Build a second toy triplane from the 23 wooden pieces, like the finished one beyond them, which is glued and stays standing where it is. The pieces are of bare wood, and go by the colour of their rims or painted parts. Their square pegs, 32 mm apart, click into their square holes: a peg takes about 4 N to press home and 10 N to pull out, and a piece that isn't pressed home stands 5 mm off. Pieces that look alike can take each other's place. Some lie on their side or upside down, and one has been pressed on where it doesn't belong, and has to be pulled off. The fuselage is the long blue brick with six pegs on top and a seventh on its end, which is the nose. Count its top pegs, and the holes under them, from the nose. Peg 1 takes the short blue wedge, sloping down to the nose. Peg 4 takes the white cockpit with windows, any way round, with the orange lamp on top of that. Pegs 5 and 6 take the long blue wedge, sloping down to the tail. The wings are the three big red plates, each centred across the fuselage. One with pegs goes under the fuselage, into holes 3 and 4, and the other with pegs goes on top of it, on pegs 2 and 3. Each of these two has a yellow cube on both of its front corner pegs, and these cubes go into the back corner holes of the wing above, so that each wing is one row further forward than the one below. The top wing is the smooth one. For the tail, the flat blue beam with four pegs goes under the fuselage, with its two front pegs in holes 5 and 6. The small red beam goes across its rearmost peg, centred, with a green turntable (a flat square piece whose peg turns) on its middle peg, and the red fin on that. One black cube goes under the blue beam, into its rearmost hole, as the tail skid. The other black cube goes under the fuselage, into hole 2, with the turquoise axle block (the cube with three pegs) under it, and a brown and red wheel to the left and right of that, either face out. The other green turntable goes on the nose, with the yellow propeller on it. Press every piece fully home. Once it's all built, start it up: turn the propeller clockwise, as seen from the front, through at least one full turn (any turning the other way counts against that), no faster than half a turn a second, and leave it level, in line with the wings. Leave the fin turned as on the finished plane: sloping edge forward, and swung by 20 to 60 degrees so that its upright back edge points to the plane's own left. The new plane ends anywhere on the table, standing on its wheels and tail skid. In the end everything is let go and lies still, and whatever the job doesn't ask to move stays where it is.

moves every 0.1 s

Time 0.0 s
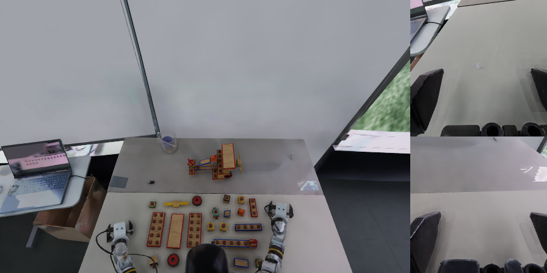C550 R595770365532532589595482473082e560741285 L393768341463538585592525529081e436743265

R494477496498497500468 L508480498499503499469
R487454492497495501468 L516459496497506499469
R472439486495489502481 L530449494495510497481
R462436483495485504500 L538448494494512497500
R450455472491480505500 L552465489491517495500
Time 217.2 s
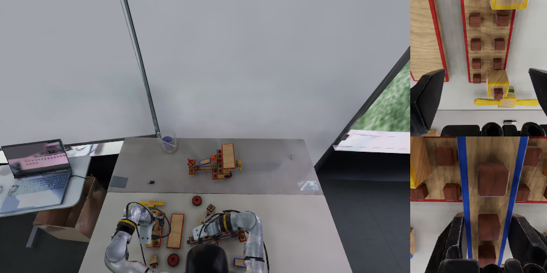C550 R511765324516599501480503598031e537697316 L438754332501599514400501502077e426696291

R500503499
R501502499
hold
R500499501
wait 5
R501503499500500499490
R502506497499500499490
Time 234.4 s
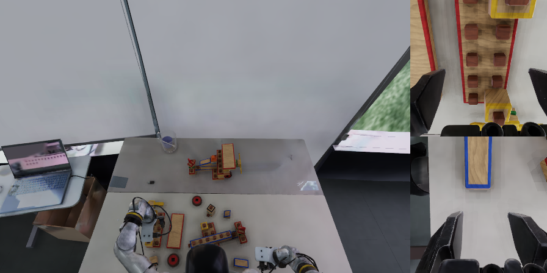C550 R553762297451587504507499600040e578689264 L437761332500600501400500500077e432698299

R499502495
R499502495
R499501496
R499501498
hold
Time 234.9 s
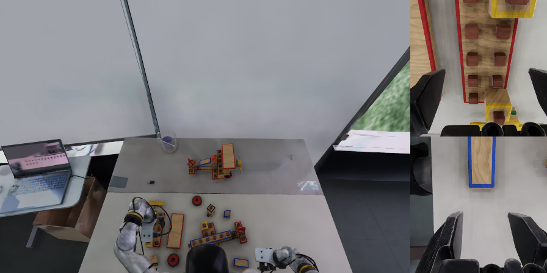C550 R553763296451587503507500600040e578689264 L437761332500600501400500500077e432698299

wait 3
L501508500
L501515501
L500518501
L499516501
L497513501
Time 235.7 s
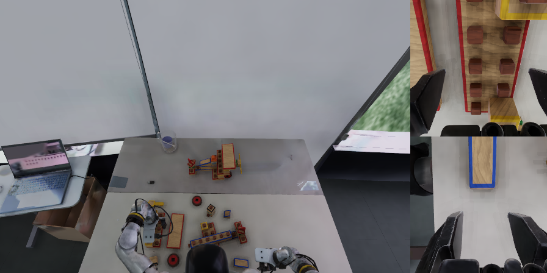C550 R553763296451587503507501600040e578689264 L438766333501600501400501500077e432701300

L498511500
L498510500
L498510500
L498510499
L497510499
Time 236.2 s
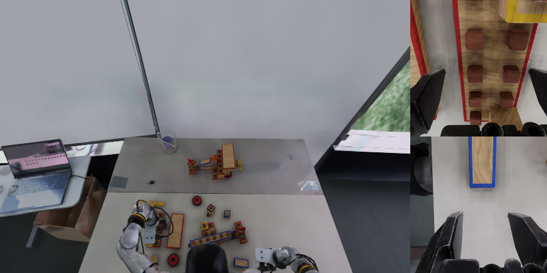C550 R553763296451587503508501600040e578689264 L438770333501600501400501500077e432703300

L498507499
L498504499
L497502499500501500460
L497502498499501500460
L498502498499500501460
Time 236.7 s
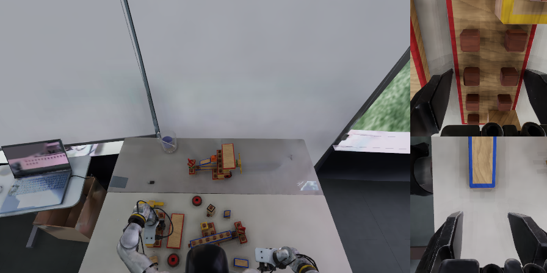C550 R553763296451587503508501600040e578689264 L438771333502600501400502500063e432703300

L498502498499500501460
L499502499499500501460
L499502499499500500460
L499502499
L498502499
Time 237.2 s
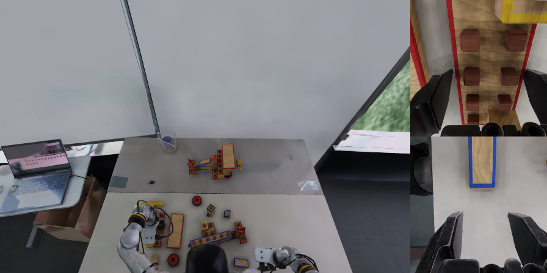C550 R553763296451587503508501600040e578689264 L438771333502600501400502500063e433703300

L498502499
L499502498
L499502498
L499502498
L499502498
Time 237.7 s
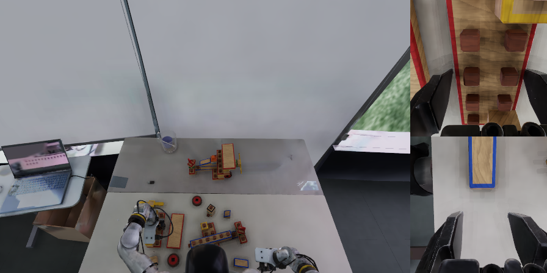C550 R553763296451587503508501600040e578689264 L438771333502600501400502500063e432703300

L499502499
L499502499
L499502499
L499502499
L499502499
L499502499
L505488498
L511474497500499500490
L531460492500497498490
L546454488500495498490
L560459483499494497490
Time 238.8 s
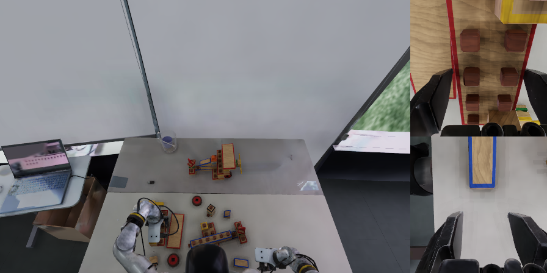C550 R553763296451587503508501600040e578689264 L447758332498600503400499496063e432697299

L565466479499493497490
L567478476498491497490
L568486475498491497490
L569492476499490498490
L567494478500490498490
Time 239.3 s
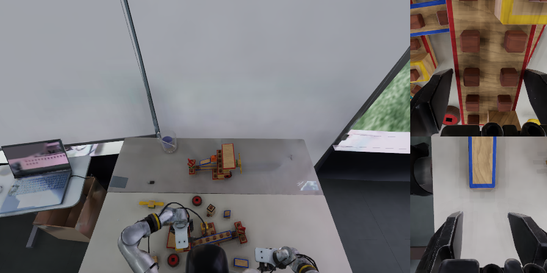C550 R553763296451587503508501600040e578689264 L476751323500600500401500486063e438691303

L567496480501489498490
L564498481501489498490
L544505489501492498490
L523512496501494498490
L509508502502497498490
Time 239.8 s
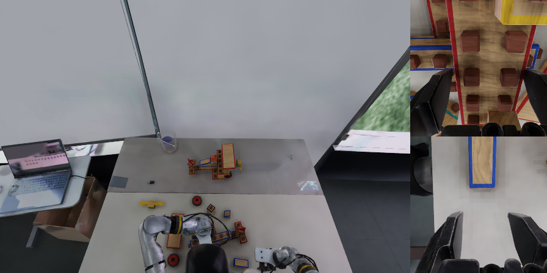C550 R553763296451587503508501600040e578689264 L495755317500600499403499475063e452692311

L505503503
L503498504
L503497502
L503497502
L503497502
L503497502
L503497501
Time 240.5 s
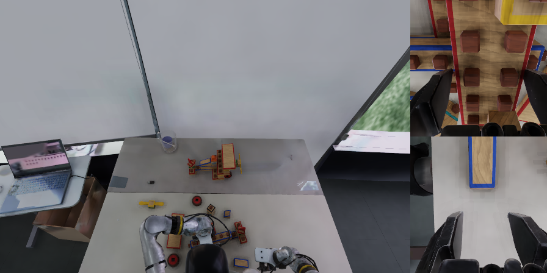C550 R553763296451587503508501600040e578689264 L496756317500600500403500475063e453693311

L502498501
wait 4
L501501500
hold
hold
L500501501
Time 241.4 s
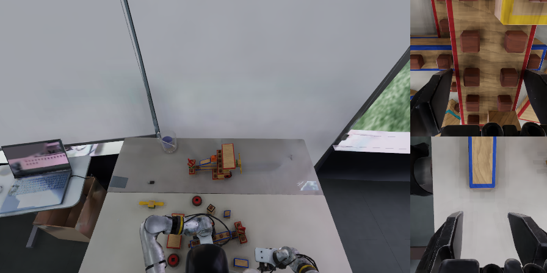C550 R553763296451587503508501600040e578689264 L496755317501600501403501476063e453692311

L500502501
L499503500
L499503499
L498504499
L498503498
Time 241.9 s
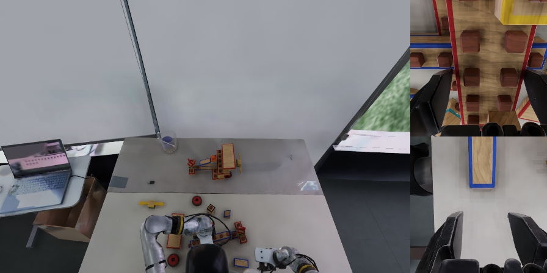C550 R553763296451587503508501600040e578689264 L497755318501600502403502475063e453693311

L498503498
L498503498
L498503498
L499502498
hold
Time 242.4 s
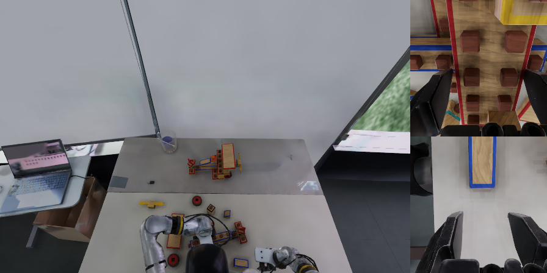C550 R553763296451587503508501600040e578689264 L496756318501600502403501475063e453693311

hold
L500500500
L500498501
L500497501
L500496501
L500496501
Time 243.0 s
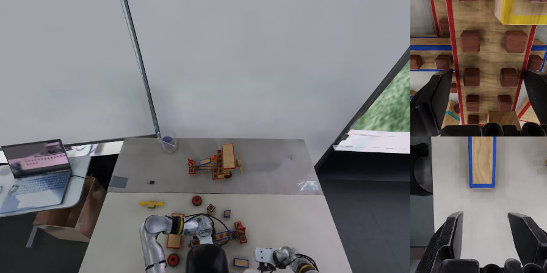C550 R553763296451587503508501600040e578689264 L496756318501600501403501475063e453693311

L500497501
L500498501
L501498501
hold
L501500500
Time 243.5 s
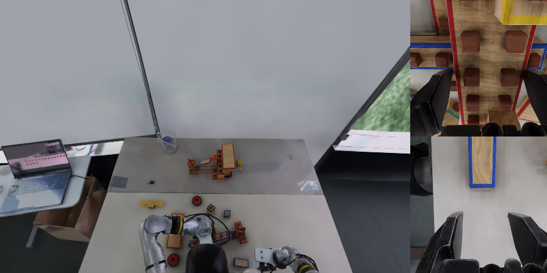C550 R553763296451587503508501600040e578689264 L496756318501600502403501475063e453693311

hold
L501502499
L500502499
L500502499
L499502499
L499503499499499500490
L499503499
L499502500
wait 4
L500500500
L500499500
L500497500
